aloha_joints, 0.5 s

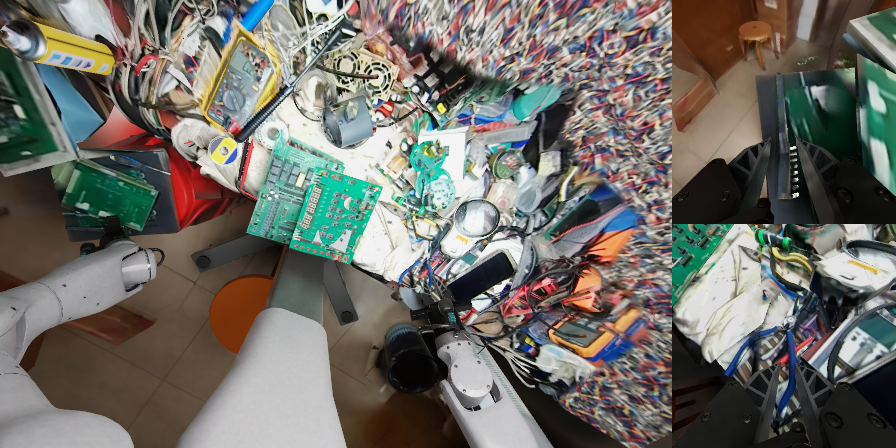R joints 55 6 -132 -110 49 -4 -11, 163 -290 21, 41 29 -86, 59 -81 0, 14. L joints -70 35 161 -69 167 -50 -8, -114 519 -113, -21 60 -77, 94 33 0, 29. Camera 414 100 770, -27 -15 -95, 42 -91 2
[-1.228, 0.610, 2.808, -1.206, 2.911, -0.867, -0.136, 0.35, 0.962, 0.105, -2.300, -1.925, 0.856, -0.067, -0.187, 0.17]

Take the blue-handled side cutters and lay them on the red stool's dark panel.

[-1.193, 0.546, 2.787, -1.308, 2.882, -0.899, -0.164, 0.38, 0.943, 0.040, -2.307, -1.974, 0.885, -0.096, -0.217, 0.00]
